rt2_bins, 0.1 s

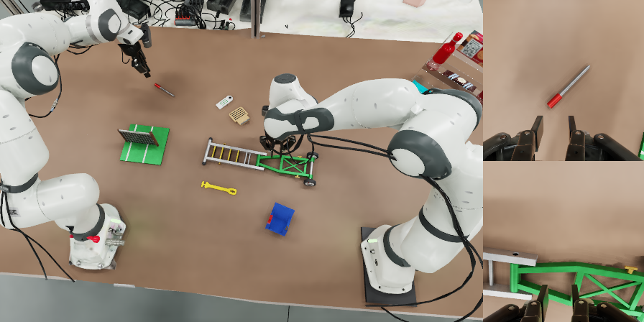R 321 -109 63, -31 -4 -95, 8 -100 2, 29. L 648 459 92, -16 -27 -95, -93 -28 24, 33. Camera -186 -4 1162, 39 2 -92, 8 -100 1

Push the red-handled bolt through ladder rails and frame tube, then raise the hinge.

0 127 125 126 127 129 124 169 129 129 128 121 122 108 163
